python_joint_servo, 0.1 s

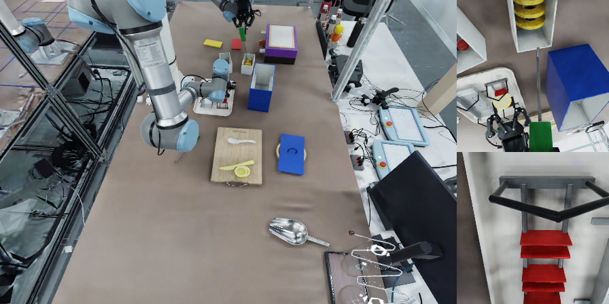R joints 21 -61 89 -45 109 175, 326 -17 45, 1 50 -87, -100 3 0, 57. L joints -49 -101 -96 -176 -135 -173, 416 236 263, 3 -81 -59, 96 -14 24, 26. Camera 419 -1121 994, -3 57 -82, 100 7 1
right.servo_j([0.359, -1.059, 1.557, -0.791, 1.895, 3.057])
right.gripper.move(0.057)
left.servo_j([-0.850, -1.771, -1.681, -3.077, -2.352, -3.027])
left.gripper.move(0.026)

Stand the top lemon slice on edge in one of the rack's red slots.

right.servo_j([0.357, -1.058, 1.547, -0.782, 1.892, 3.058])
right.gripper.move(0.017)
left.gripper.move(0.000)
